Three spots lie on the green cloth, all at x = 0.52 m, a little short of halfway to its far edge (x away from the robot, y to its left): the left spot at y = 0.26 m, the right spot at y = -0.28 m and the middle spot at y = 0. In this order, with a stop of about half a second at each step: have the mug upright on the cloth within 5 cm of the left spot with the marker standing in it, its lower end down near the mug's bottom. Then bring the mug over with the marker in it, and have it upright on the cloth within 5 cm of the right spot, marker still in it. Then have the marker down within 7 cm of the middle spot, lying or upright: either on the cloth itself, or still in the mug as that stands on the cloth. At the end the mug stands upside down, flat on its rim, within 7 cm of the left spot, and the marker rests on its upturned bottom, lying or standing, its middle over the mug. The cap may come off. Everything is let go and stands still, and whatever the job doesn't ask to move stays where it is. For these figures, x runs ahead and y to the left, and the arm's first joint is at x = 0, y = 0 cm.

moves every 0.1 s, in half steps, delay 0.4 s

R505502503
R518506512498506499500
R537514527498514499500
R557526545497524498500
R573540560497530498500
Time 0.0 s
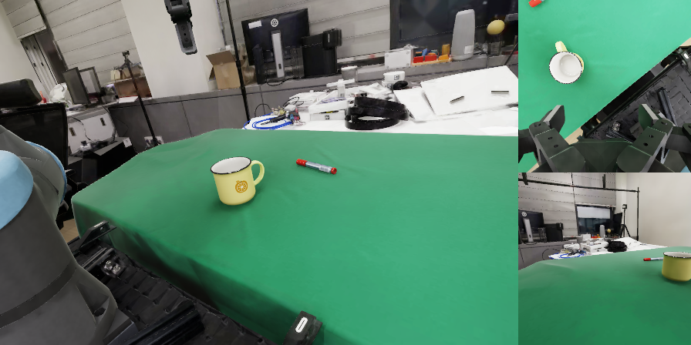C523 R468501377501600499519499402085

R586554573495534497500
R592568585496538495500
R593584595496542492500
R590600603496544492500
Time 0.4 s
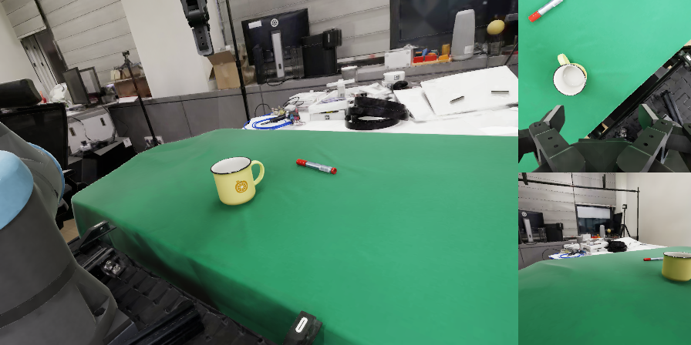C523 R475503382502600498509497400085

R584616608496546492500
R576630610497546493500
R564640607498546492500
R553646602499544490500
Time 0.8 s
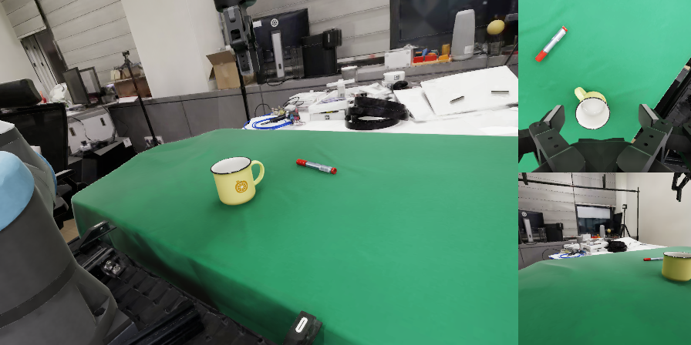C523 R492516398505600494484495401085

R539644593499542490500
R528640581498538492500
R518628567500532493500
R508610553499526494500
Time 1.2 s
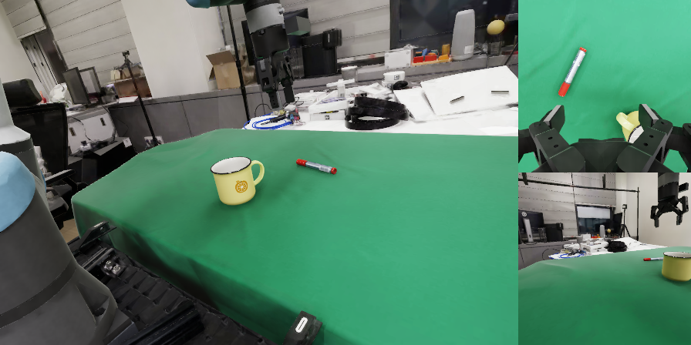C523 R505539418508599491456496410085

R503584538501520496500
R499554523499512497500
R499526509
R497510501
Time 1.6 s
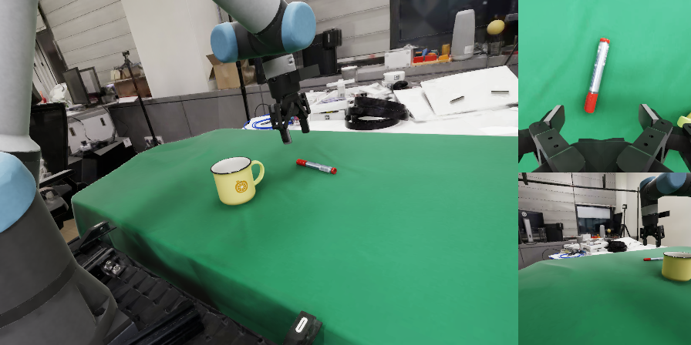C523 R511561431511599489438498422085

R498504499
R498504499
R497504498
R497506498
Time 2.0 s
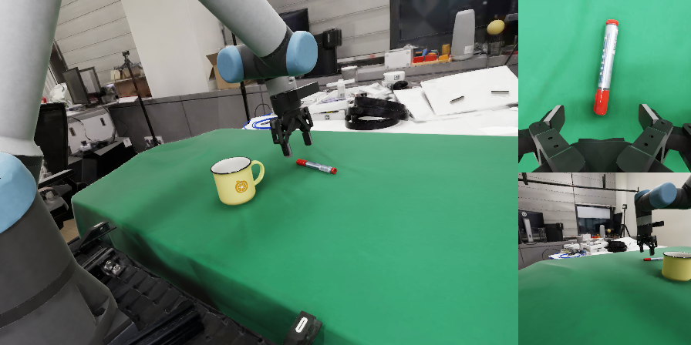C523 R511572436513599488431500427085

R497504498
hold
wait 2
R500506500500512500465
R502512501500522500465
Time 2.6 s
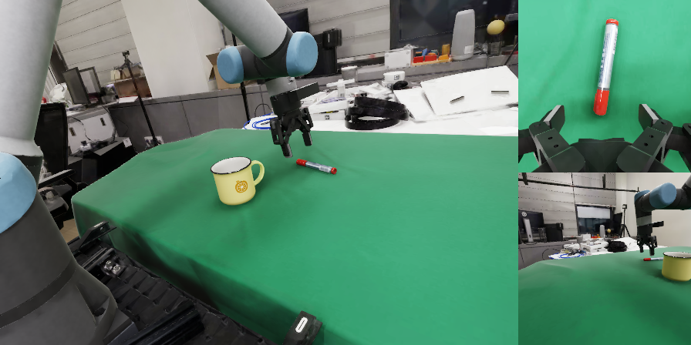C523 R511572436513599488431500427085

R503520502500524500463
R503524502500516500477
R503524502500512500491
R503518502500508500500
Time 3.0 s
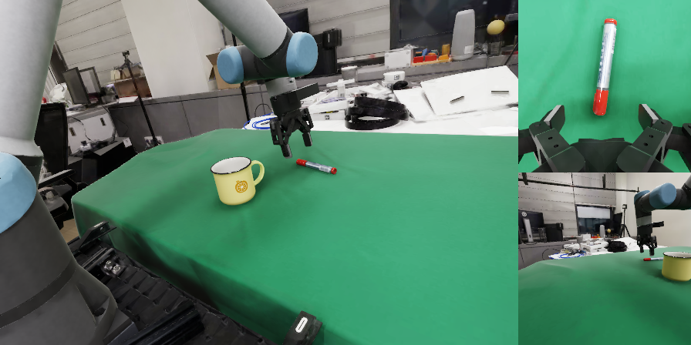C523 R511573436512599488429500430078

R503516502
R503508502500500500492
R503504502500500500492
R502498501500500500487
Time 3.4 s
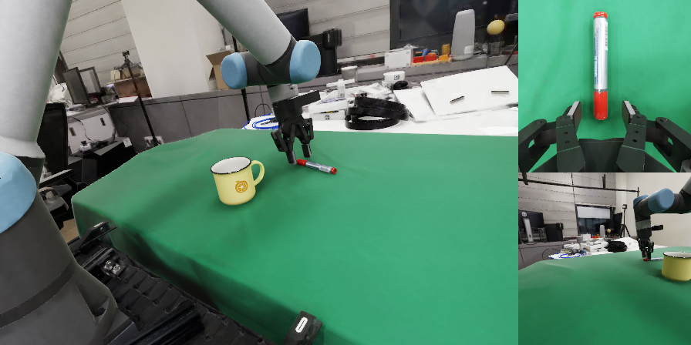C523 R511577436510598486421500438048

R502498501501500498495
R502498501501500498490
R502498501500500500495
R502494501500500500465
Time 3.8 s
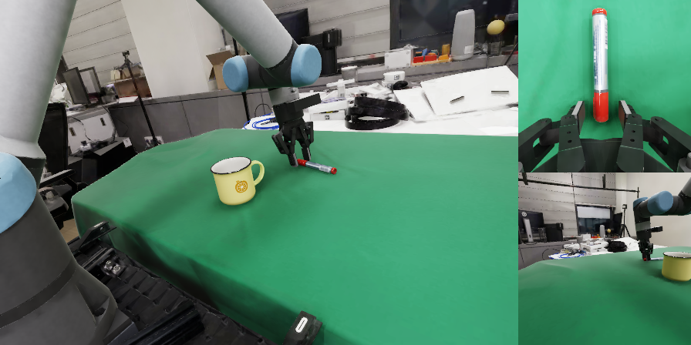C523 R511578436510598486421499439040

R502492501500500500470
R500488500501500498470
R500486500500500500483
R502476501501500498482
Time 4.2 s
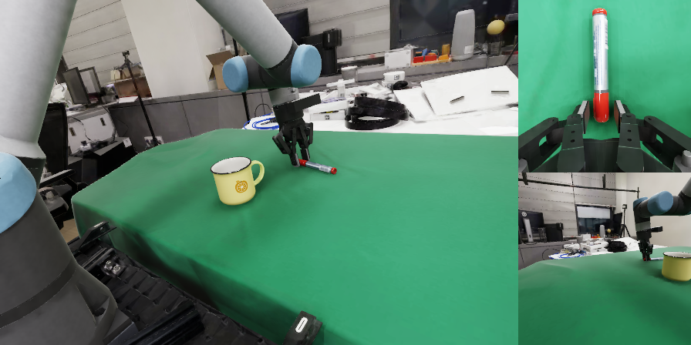C523 R511578436510598486421499439030

R502468501500500500482
R502460501
R502462501
R502474501
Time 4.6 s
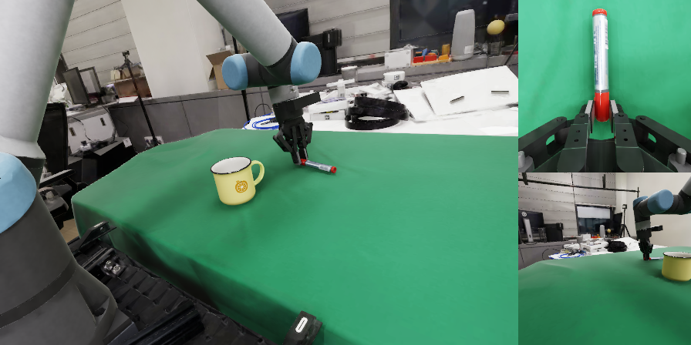C523 R511577436510598486421499439017

R503486502
R503492502
R503494502
R502494501
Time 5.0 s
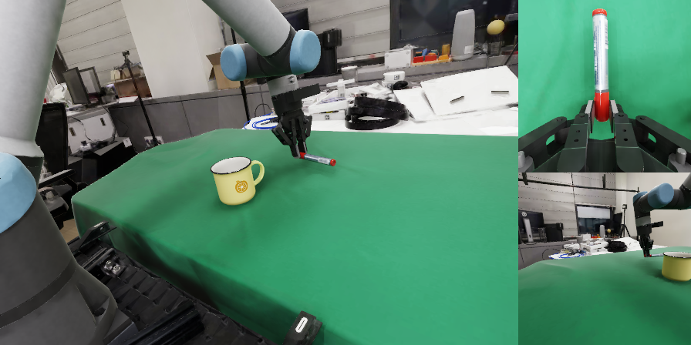C523 R511572436510598485421499439017

R502494501
R502496501
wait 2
R498496499502498501490
R494490494502494501490
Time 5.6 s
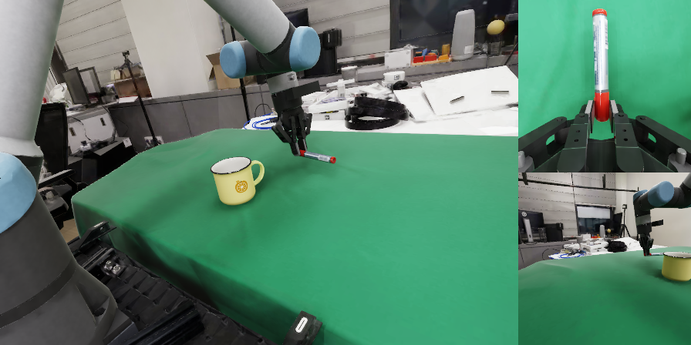C523 R511571436510598485421499439017

R488480485501486503490
R480470475499480504490
R473460468499472509490
R466454461498468511490
R460448455498462511490
R453446447499458512490
